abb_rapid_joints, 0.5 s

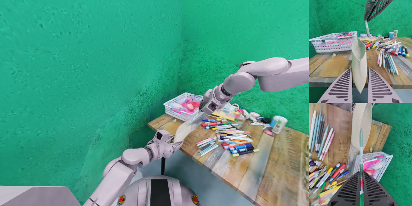R joints 43 -67 -144 -122 -20 -13 40, 369 -247 194, 62 8 -78, 48 75 46, 6. L joints 94 12 25 -112 0 27 -20, 273 -106 49, 66 -67 -35, -71 -70 0, 45. Base. Camera -238 26 589, 87 0 -50, 0 -100 0
T_ROB_R: MoveAbsJ [43.3,-66.8,-144.4,-122.3,-19.5,-13.5,40.0], vmax, fine, tool0;
T_ROB_R: g_MoveTo 6.4;
T_ROB_L: MoveAbsJ [93.7,12.2,24.6,-111.6,-0.2,27.0,-20.0], vmax, fine, tool0;
T_ROB_L: g_MoveTo 45.3;
Set_base [0.0,0.0,0.0];

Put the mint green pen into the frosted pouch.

T_ROB_R: MoveAbsJ [31.9,-66.2,-155.2,-137.5,-57.9,-42.4,34.0], vmax, fine, tool0;
T_ROB_R: g_MoveTo 0.0;
T_ROB_L: g_MoveTo 41.9;
